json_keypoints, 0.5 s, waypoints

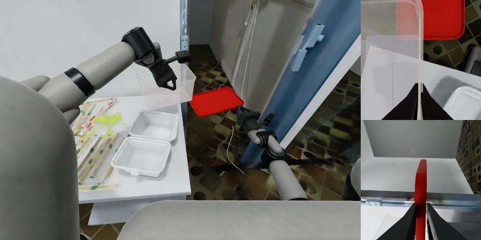R 599 -195 35, 97 23 6, 6 2 -100, 12. L 586 91 152, 23 -41 -88, -94 -35 -8, 2. Base. Camera 64 58 510, 70 1 -72, 1 -100 -1
{"right": {"points": [482.4, -222.2, 27.4, 597.9, -194.8, 50.9, 599.9, -194.3, 19.4]}, "left": {"points": [559.3, 139.8, 257.8, 576.0, 87.0, 150.7, 597.0, 94.7, 152.6]}, "base": [0.0, 0.0, 0.000]}

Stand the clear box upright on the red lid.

{"right": {"points": [481.4, -130.4, 28.0, 596.7, -101.1, 46.8, 598.0, -100.5, 26.9]}, "left": {"points": [559.3, 139.8, 257.7, 577.1, 87.5, 150.7, 595.8, 94.4, 152.3]}, "base": [0.0, 0.0, -0.001]}
